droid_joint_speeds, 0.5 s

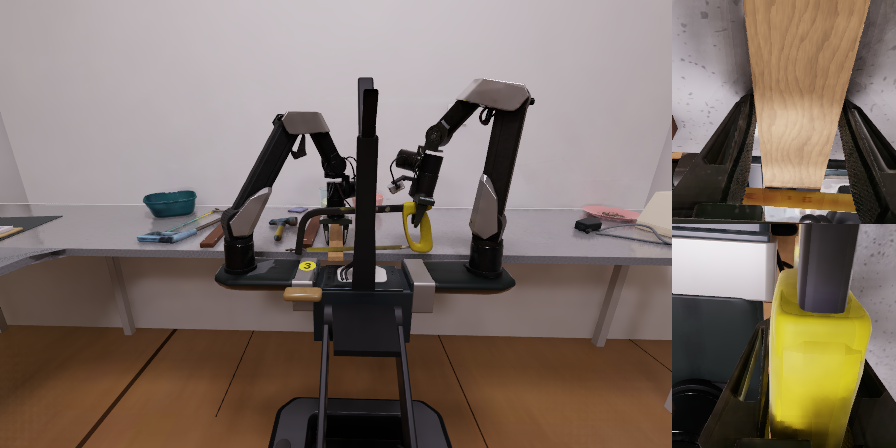R joints 55 85 -38 32 2 -36, 98 -164 113, -2 19 -98, 100 3 -2, 25. L joints -55 121 -62 29 2 -57, 175 74 17, -7 -2 -100, 3 -100 1, 45. Camera -787 40 389, 95 3 -31, 4 -100 0

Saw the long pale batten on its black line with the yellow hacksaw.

[0.36, 0.43, -0.45, 0.01, -0.09, 0.34, 0.80, 0.00, 0.00, 0.00, 0.00, 0.00, 0.00, 1.00]
